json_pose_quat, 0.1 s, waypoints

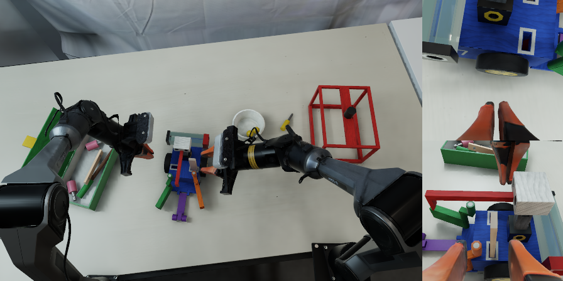R 263 5 135, 20 81 -55, 97 -23 0, 27. L 326 154 76, -12 -46 -88, -99 13 7, 0. Camera 9 -5 867, 39 -1 -92, -12 -99 -4
{"right": {"position": [0.263, 0.005, 0.135], "rotation": [0.294, -0.691, -0.544, -0.374], "gripper": 0.027}, "left": {"position": [0.326, 0.154, 0.076], "rotation": [0.204, 0.646, -0.723, 0.134], "gripper": 0.000}}

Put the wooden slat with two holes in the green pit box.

{"right": {"position": [0.265, 0.009, 0.133], "rotation": [0.292, -0.690, -0.546, -0.375], "gripper": 0.026}, "left": {"position": [0.326, 0.153, 0.075], "rotation": [0.203, 0.647, -0.723, 0.135]}}
